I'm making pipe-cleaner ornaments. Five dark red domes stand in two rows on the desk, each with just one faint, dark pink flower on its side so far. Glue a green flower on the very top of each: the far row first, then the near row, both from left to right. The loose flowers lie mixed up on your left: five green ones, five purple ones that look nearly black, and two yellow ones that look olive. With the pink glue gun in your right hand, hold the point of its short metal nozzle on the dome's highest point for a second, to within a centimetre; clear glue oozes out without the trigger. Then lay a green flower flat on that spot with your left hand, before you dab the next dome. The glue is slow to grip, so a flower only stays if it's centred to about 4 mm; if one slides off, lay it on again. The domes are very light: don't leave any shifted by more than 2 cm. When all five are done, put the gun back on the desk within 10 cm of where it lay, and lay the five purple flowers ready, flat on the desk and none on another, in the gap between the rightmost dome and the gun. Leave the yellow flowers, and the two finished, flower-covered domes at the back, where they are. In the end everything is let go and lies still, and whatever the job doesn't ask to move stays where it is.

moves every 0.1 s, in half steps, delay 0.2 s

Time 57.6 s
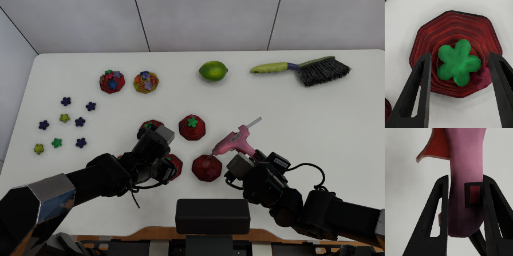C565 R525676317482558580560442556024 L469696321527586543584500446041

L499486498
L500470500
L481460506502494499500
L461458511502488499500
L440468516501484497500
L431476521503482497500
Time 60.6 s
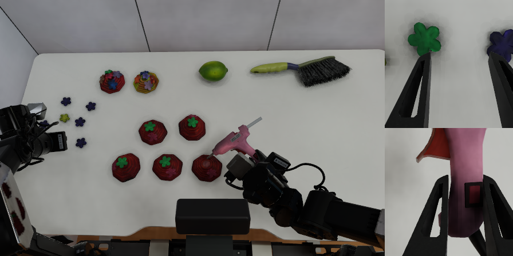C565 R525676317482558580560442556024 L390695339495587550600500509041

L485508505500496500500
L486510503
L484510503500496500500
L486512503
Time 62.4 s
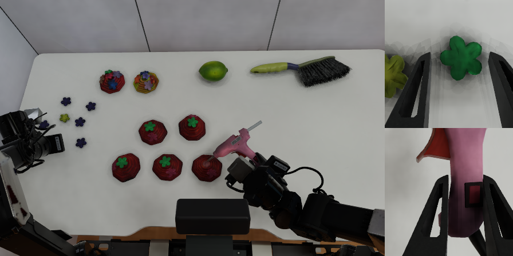C565 R525681317482558579560442556024 L384706340492586550599500516041

R497504499 L502508499498500501468
R498500501 L503506497497500499480
R498500501 L503506497497500499482
L503506497497500499482
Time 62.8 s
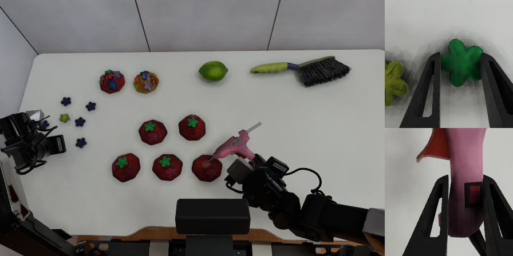C565 R525682317482558579560442556024 L383707341491586551599501516028

L503506497497500499482
L503490497
L503474497
L516458497500506500490
L528446501504510501490
L546444504508514504490
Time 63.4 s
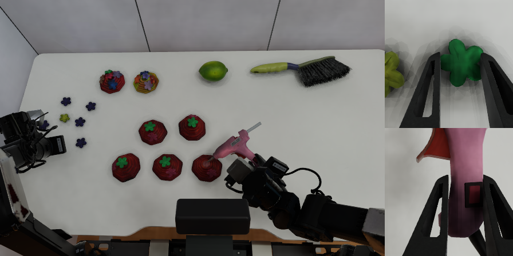C565 R525682317482558580560442555024 L385706339493588547599499516028

L556452505508516504490
L564460502507516502490
L563466500507516502490
L565468499507516502490
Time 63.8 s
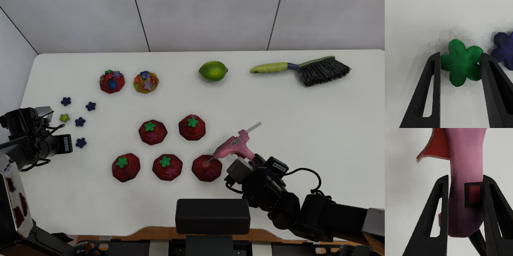C565 R525682317482558580560442555024 L396700338498588547600499506028

L566472497507516502490
L566474497507516502490
L566476497507516502490
R500484500 L568476496506518500490
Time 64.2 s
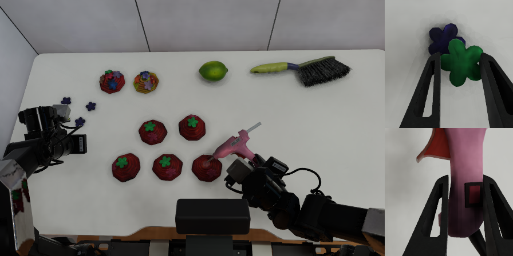C565 R525682317482558580560442555024 L408697338502588548600500496028

R500468500 L568476496506518500490
R517464501498510507490 L566476497504516501490
R535466503497518518490 L568476496506516500490
R558488504494524521490 L569474498506516500490
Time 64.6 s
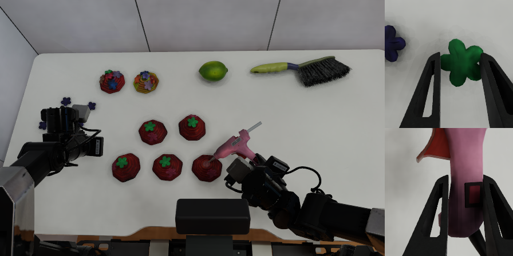C565 R526679317484559579561443555024 L421696336507588547599500486028

R573506503491528524490 L569474498506518500490
R581522503490528522490 L570476500506518498490
R579526503490528522490 L569478498506516498490
R577526504491528524490 L569478498504516499490
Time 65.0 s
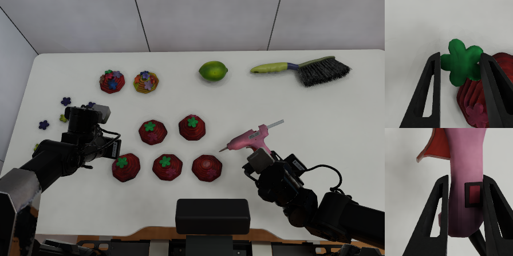C565 R538679317489560579578456545024 L434693334512587547597500475028

R577528504491528524490 L571480498504516499490
R579528503490530522490 L569480498504516499490
R579528503490532522490 L571482498504518499490
R570524502492528521490 L571482498504516499490
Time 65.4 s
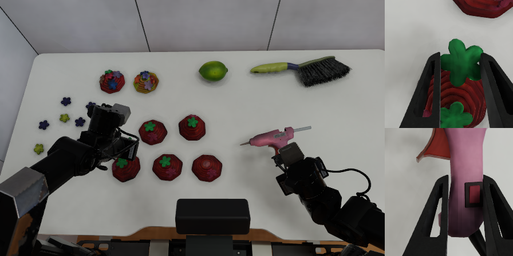C565 R551685318493564576591473532024 L447691333517587546594500466028

R564522502494524519490 L571482498504516499490
R549516503496520514490 L571484498502516499490
R539512502497516509490 L571484498502516499490
R528510501497512509490 L571486498502516499490
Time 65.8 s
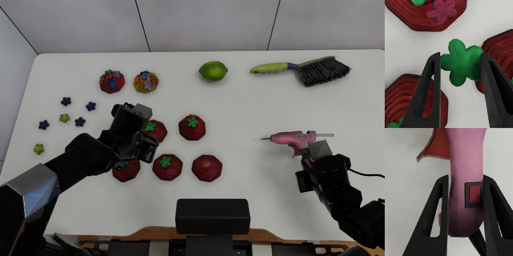C565 R563690318497568573597485518023 L460688332522587545590500456028

R526508502499510509490 L570486496501516497490
R525508500499510509490 L570488496501516497490
R525508500499510509490 L570488494504514499490
R517506501498506507490 L546492498504508499490
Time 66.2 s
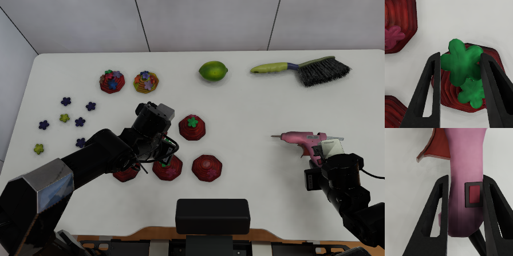C565 R567692318498569572599492511023 L473687330526587542585500447028

R515504501499506504490 L539498496501508497490
R515506499499506504490 L537498496501508497490
R513508500497506505490 L540498493501510497490
R509506501 L528496497502506499490
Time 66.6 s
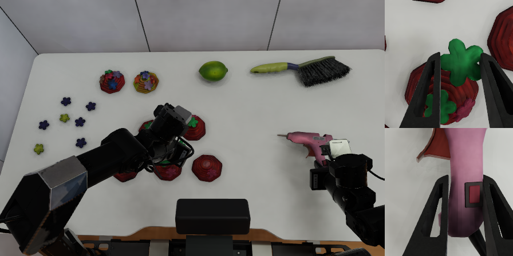C565 R571693318499570572600495507023 L481687328529587540581500442028

R506506500499502503490 L520500498502504499490
R506506500499502504490 L518502496503504497490
R506506500 L515504495
R506504500499504503490 L511502496501504497490
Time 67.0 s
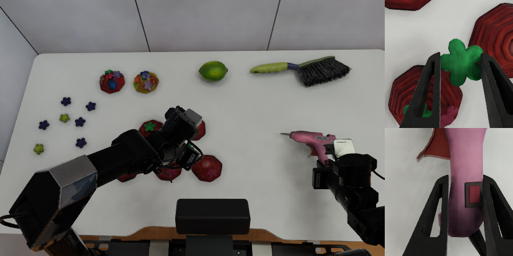C565 R572694318498570571600498505023 L485688327530587539579500439028

R504504501 L512502498
R504506501499502503490 L513502500503504497490
R504506501 L514502497
R504504501 L508498499
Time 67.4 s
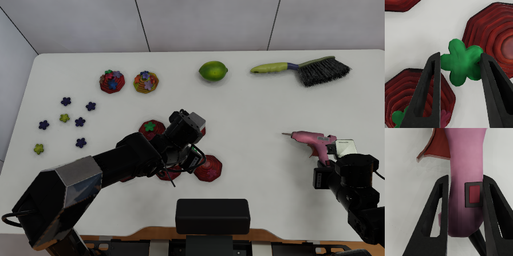C565 R573695318499570571600498503023 L487690326531587538578500437028

L507494502
L503490503
L503490503
L503490503
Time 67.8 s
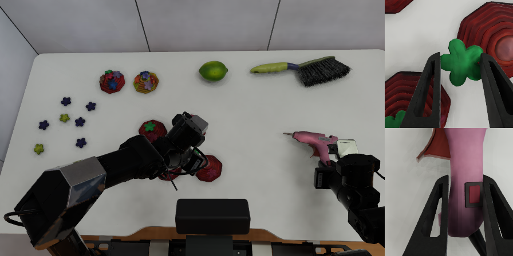C565 R573695318499570571600499502023 L487691325531587538577500436028

L503490503
L503492503
L501492502
L501494502
